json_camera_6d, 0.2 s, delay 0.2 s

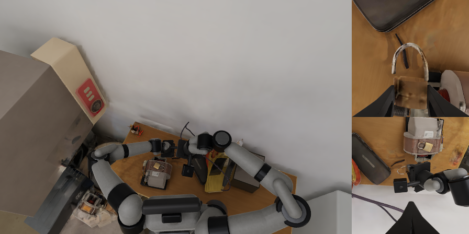R 37 167 930, -22 43 88, -97 -21 -14, 0. L -21 219 1284, 32 45 84, -10 89 -44, 32. Camera 1366, -2 -52 -85
{"right": {"position": [0.037, 0.167, 0.930], "rotation": [-0.131, 0.879, -0.458, -0.967, -0.215, -0.136], "gripper": 0.000}, "left": {"position": [-0.021, 0.219, 1.284], "rotation": [0.943, -0.059, -0.327, -0.097, 0.893, -0.440], "gripper": 0.032}}

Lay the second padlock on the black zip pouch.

{"right": {"position": [0.037, 0.167, 0.930], "rotation": [-0.131, 0.880, -0.457, -0.967, -0.214, -0.136], "gripper": 0.000}, "left": {"position": [0.042, 0.233, 1.296], "rotation": [0.936, -0.141, -0.324, -0.021, 0.892, -0.451], "gripper": 0.021}}
